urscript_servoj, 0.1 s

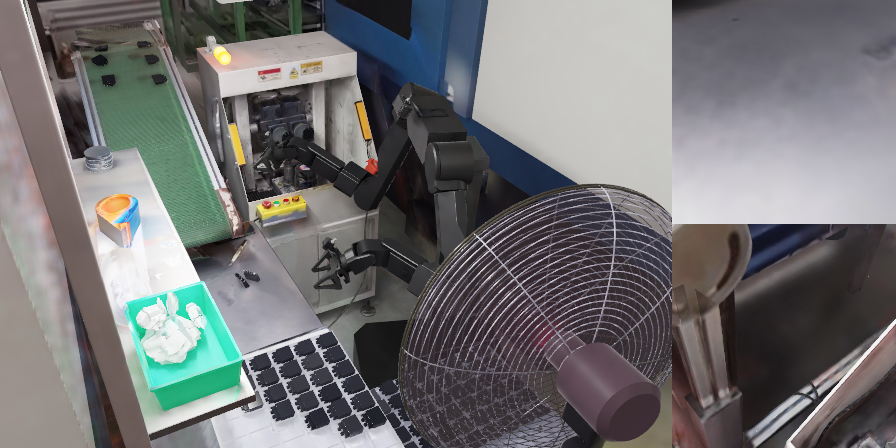R joints -23 2 -27 -93 11 10 54, 531 -411 176, 79 -36 -50, -36 -93 10, 69. L joints 0 -38 -42 121 23 51 -34, 372 217 120, 88 -1 -47, -1 -100 0, 75. Camera 468 1565 1235, -9 -82 -56, -99 11 0
servoj([-0.4063, 0.0384, -0.4641, -1.6151, 0.1898, 0.1733, 0.9397]) # right
rq_move(78) # right
servoj([0.0059, -0.6564, -0.7365, 2.1202, 0.3930, 0.8818, -0.5983]) # left
rq_move(65) # left

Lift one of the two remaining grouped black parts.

servoj([-0.2543, 0.0729, -0.2594, -1.6900, 0.0431, 0.1802, 0.9133]) # right
rq_move(75) # right
rq_move(62) # left
